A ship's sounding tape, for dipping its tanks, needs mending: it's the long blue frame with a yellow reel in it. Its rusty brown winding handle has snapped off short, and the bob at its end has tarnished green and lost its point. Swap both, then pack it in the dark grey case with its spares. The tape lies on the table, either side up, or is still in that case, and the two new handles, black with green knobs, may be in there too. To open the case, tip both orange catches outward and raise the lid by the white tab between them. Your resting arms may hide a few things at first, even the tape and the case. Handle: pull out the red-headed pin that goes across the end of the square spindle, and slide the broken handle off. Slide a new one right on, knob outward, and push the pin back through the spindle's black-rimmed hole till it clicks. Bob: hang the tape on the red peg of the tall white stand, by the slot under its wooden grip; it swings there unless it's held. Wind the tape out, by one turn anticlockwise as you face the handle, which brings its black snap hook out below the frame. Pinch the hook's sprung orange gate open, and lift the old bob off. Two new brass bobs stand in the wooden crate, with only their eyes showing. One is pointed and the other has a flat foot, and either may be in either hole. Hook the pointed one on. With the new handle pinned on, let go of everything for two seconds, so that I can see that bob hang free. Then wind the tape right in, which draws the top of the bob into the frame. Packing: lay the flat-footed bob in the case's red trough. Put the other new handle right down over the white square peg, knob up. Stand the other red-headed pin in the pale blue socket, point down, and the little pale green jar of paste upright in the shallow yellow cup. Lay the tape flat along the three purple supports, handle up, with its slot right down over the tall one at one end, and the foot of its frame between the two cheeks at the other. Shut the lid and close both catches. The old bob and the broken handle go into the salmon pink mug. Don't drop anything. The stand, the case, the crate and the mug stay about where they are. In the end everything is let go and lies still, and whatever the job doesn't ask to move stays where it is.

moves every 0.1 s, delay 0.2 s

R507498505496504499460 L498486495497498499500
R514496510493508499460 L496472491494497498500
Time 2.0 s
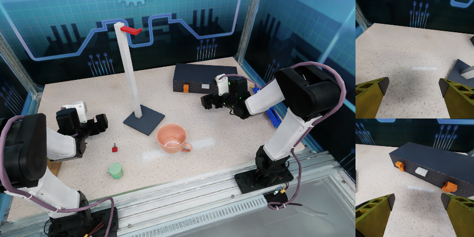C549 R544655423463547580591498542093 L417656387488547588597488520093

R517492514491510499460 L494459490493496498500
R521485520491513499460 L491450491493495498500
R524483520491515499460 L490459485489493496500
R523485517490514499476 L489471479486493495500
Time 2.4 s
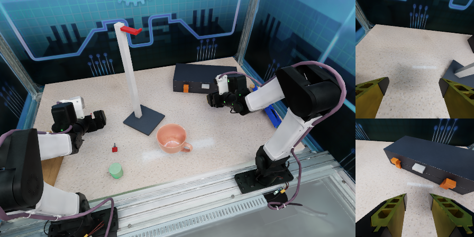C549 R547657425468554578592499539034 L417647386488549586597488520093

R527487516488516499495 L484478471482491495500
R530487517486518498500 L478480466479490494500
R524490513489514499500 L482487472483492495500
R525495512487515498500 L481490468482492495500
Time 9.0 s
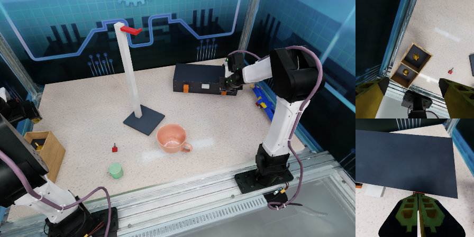C549 R562659444495573568600500507000 L386622347485597520580500560093

R500506492
R499506489
R499508486
R498509483497500500500
R498511482496500500500
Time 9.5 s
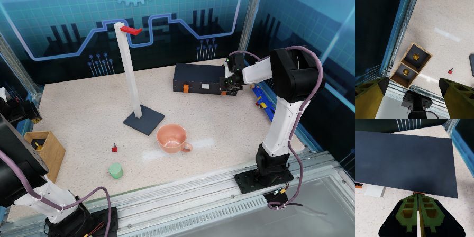C549 R562659443495572569600500507000 L386622347485597520580500560093

R499513481495501500500
R500513482494501499500
R500512481494501499500
R500508480494501499500
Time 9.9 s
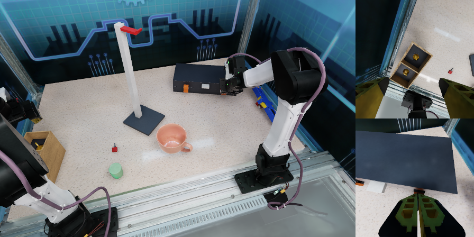C549 R562659441494571571600501507000 L386622347485597520580500560093

R500504479494502499500
R501497482494502499500
R501488486495502499500
R496477493498502500500
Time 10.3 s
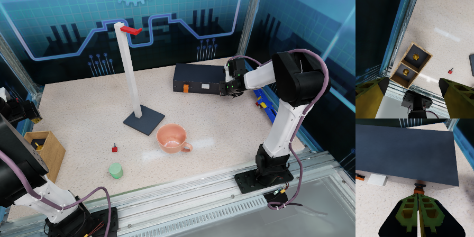C549 R562661437494573568600501508000 L386622347485597520580500560093

R490464501502502501500
R474462511505502502500
R461461519507503503500
R462466520508503503500
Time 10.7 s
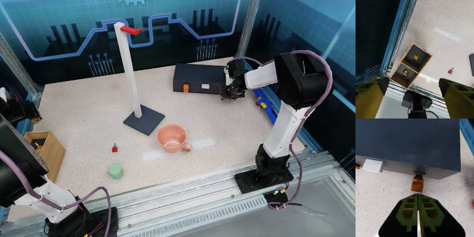C549 R562662432496579561600499509000 L386622347485597520580500560093

R462475519506504503500
R462483518503505502500
R463484518503505502500
R459481519504505503500
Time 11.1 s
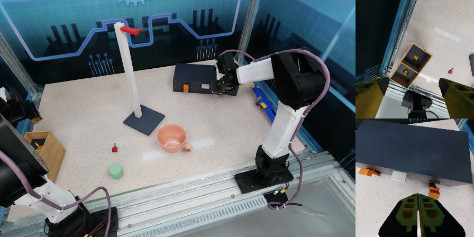C549 R550657435494577564599499511000 L386622347485597520580500560093

R459480519505506503500
R462481518505506502500
R460482517504505502500
R459482517504505502500
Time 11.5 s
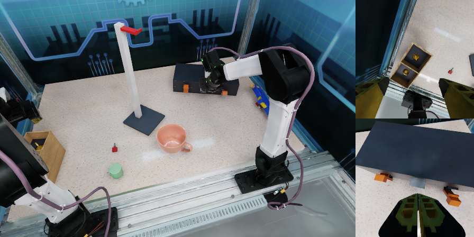C549 R538657438494577563599499511000 L386622347485597520580500560093

R462482517504505503500
R461483516504505503500
R464485515504505502500
R467486514504505502500
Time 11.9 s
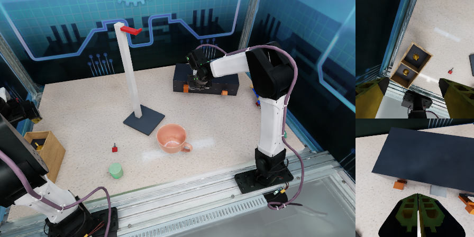C549 R526656442494577564599499511000 L386622347485597520580500560093

R476491513504505502500
R485496512503505502500
R491495512503504502500
R492495511504504502500
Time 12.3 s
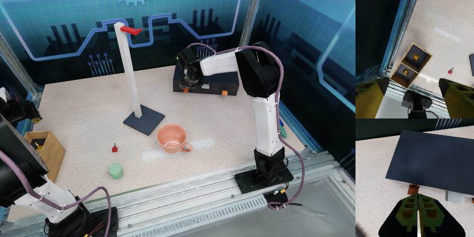C549 R518657444494577564599499510000 L386622347485597520580500560093

R493493511505504503500
R493491512505504503500
R493494512505504503500
R492497512505503503500
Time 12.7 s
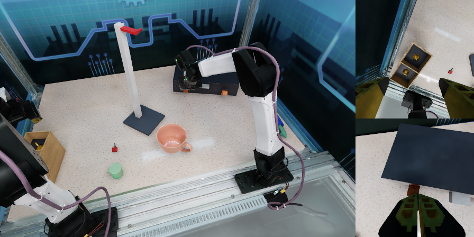C549 R518659444496578563600498509000 L386622347485597520580500560093

R492498512505503503500
R492501511505503503500
R492504511505503503500
R492504510505503503500
R492504509504503503500
R494504505502503502500
R495505504501502502500
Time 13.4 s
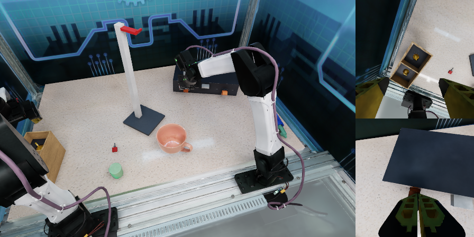C549 R517659446495576565600499509000 L386622347485597520580500560093

R495505503501502502500
R495505503501502502500
R496505502
R498505501
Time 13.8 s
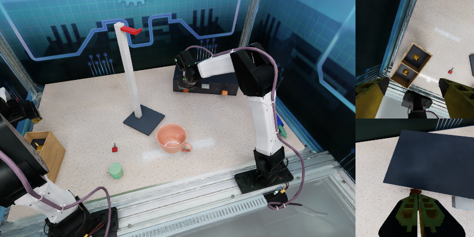C549 R516659447495575566600500508000 L386622347485597520580500560093

R499504500
R499504498
R499504498
R499505498
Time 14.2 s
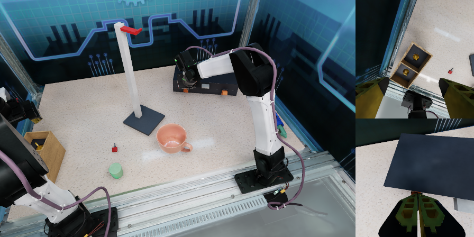C549 R516659448495574568600501506000 L386622347485597520580500560093

R499504497
R499504497
R499504497
R500504497
R500504496
R500504496
R499505493
R498506489
R498507486
R498509483
R498511481
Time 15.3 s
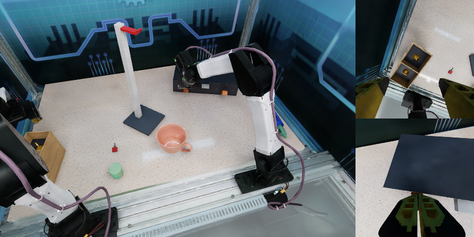C549 R516659448496573568600501505000 L386622347485597520580500560093

R497513479497498500500
R497511476496497500500
R497511473494497500500
R496506471493496499500
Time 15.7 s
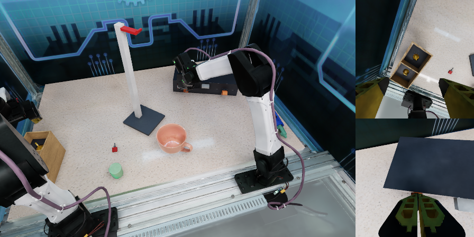C549 R516659448497570571600501503000 L386622347485597520580500560093

R496502471493496499500
R499495473494496500500
R502487476496496500500
R516486482505496502500
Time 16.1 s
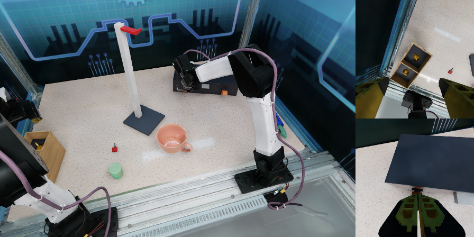C549 R515660445498571570600500503000 L386622347485597520580500560093

R530482489515497504500
R538475496526496506500
R535457513537496510500
R529442525544495514500
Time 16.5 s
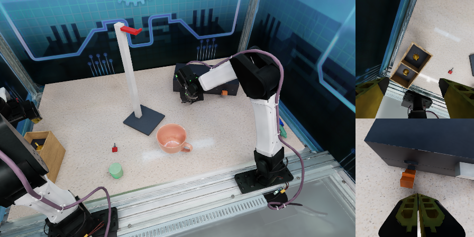C549 R522671432500577564599494508000 L386622347485597520580500560093

R524437528545495514500
R515437527540496512500
R512441525536497510500
R507445524534497510500
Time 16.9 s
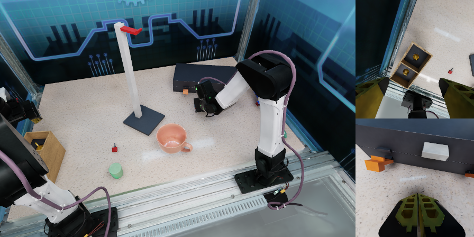C549 R536674430494563578599496511000 L386622347485597520580500560093

R508453520531497509500
R507457516526498507500
R502457516522498507500
R497456518521499507500
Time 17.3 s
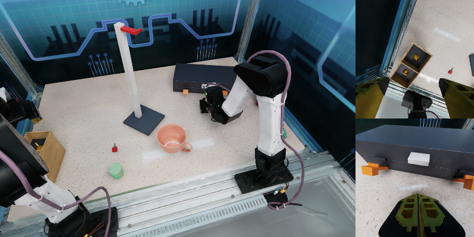C549 R541673432491549587599497512000 L386622347485597520580500560093

R497461516518499506500
R499467514516500505500
R500467514515500505500
R500468515515500505500
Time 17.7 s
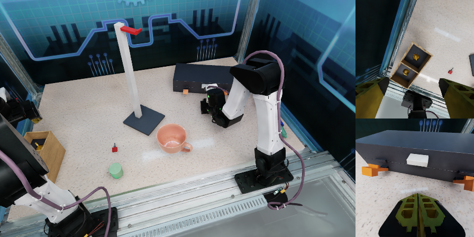C549 R540673433488544589599498514000 L386622347485597520580500560093

R500467514515500505500
R500467513514500504500
R501467512512500504500
R501467512512500503500
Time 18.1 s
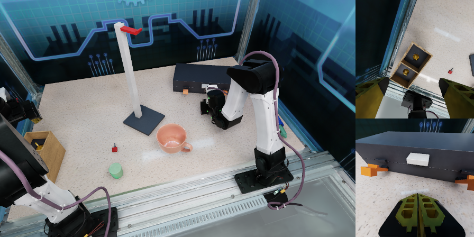C549 R540674433488541590599499514000 L386622347485597520580500560093

R501467511511500503500
R501467511511501503500
R500468511511501504500
R498468510511501504500
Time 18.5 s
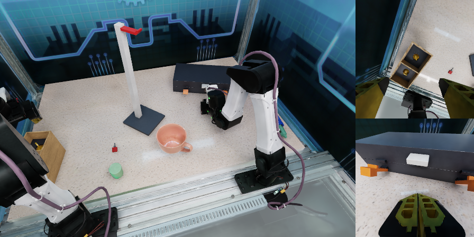C549 R541673434487541590599499514000 L386622347485597520580500560093

R498470509510500504500
R498476507508500504500
R499486504505500502500
R499496501
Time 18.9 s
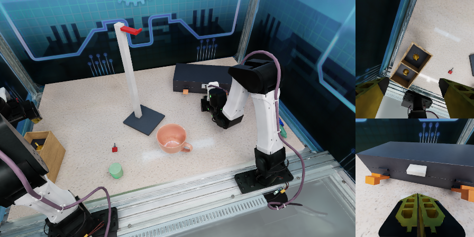C549 R540668436487534593599500514000 L386622347485597520580500560093

hold
R500503499
R500503499
R500503499
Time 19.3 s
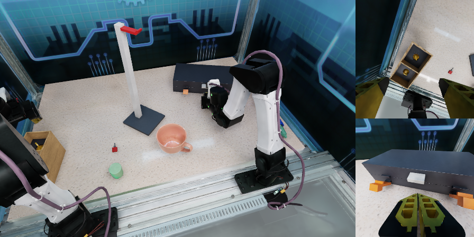C549 R540665437486530594599501514000 L386622347485597520580500560093

R500503499
R500503499
R500503499
R500503499
R500503499
R499502499
R499504504
R498505508
R497506512
R497508516
R499510512
R499512510497500499500
R499512509497500499500
R498512510497500499500
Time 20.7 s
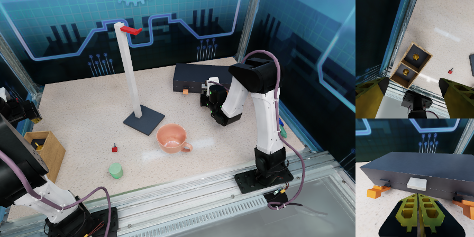C549 R540664440486528595599501514000 L386622347485597520580500560093

R499515510496500498500
R499515510496500498500
R499514512496501498500
R500512510497501499500
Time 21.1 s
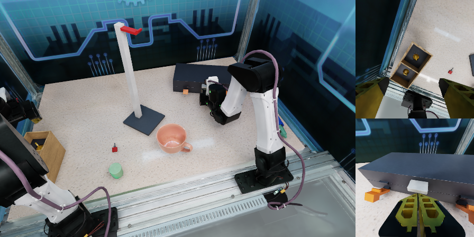C549 R539665442486528595599502514000 L386622347485597520580500560093

R501510507497501499500
R501509505
R501508505
R501508504
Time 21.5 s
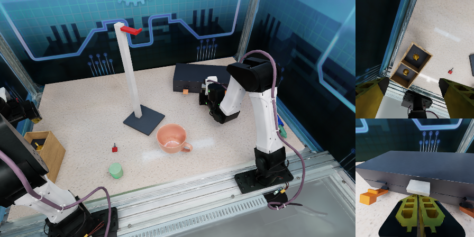C549 R539666444486529595599501514000 L386622347485597520580500560093

R501508504
R501508503
R501506502
R501505500
R500504499
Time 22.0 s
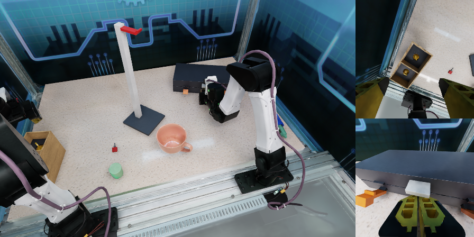C549 R539667445487530594599501514000 L386622347485597520580500560093

R500504498
R500504499
R500502499
hold
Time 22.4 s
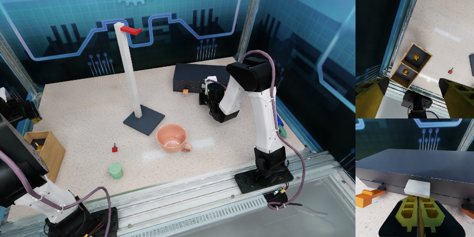C549 R539667445487531594599501513000 L386622347485597520580500560093

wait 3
R500495500
R500490500
R500485500
R499478501
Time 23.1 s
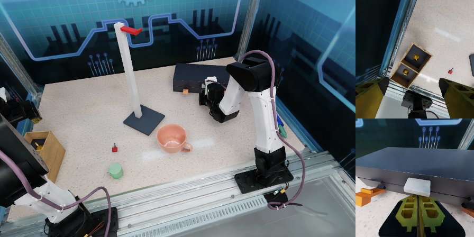C549 R539669445487533594599500513000 L386622347485597520580500560093

R499468503503500501500
R499463504504500502500
R499462505504500502500
R499461507504500502500
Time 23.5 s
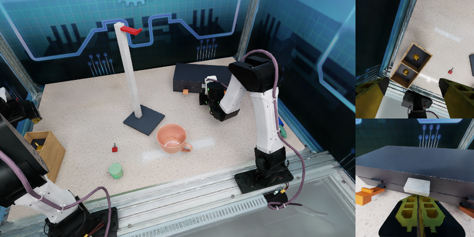C549 R539667445488535593599499514000 L386622347485597520580500560093

R499455510505500503500
R499449514507500503500
R500444517508500504500
R500441520509500504500
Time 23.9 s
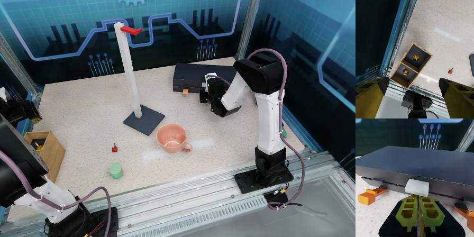C549 R539664444488539591599498514000 L386622347485597520580500560093

R500439522509500504500
R500439523509500504500
R500441523508500503500
R500443523508500502500
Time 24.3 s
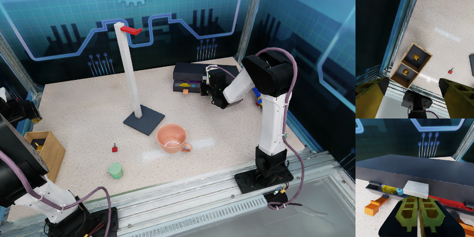C549 R540656448487539591599499514000 L386622347485597520580500560093

R501445524508500502500
R502446524508500502500
R503447526508500502500
R504448526507500501500
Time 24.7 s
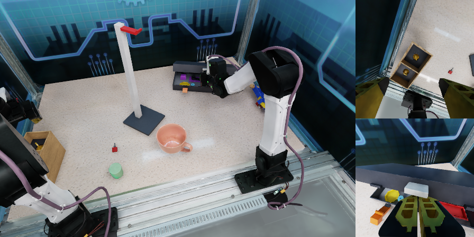C549 R540647455487538592599500514000 L386622347485597520580500560093

R504450527507500501500
R504456527506500500500
R504463527505499500500
R502469529504499499500
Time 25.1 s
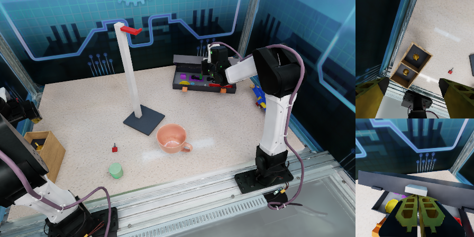C549 R541637463487535593599502513000 L386622347485597520580500560093

R502476530503499499500
R502480530503499499500
R502483530502498499500
R502485531502498499500
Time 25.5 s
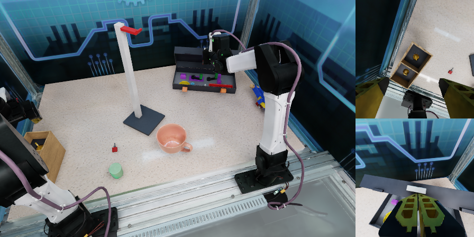C549 R542630472488533594599502512000 L386622347485597520580500560093

R502488531
R502490531
R501493529
R501495527
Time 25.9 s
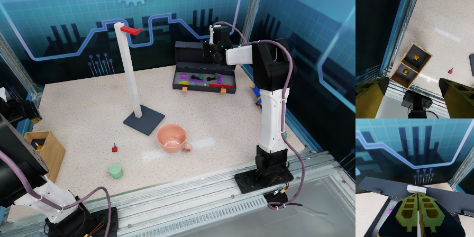C549 R543627482487532594599502512000 L386622347485597520580500560093

R501496520
R500497517
R500498514
R500498514
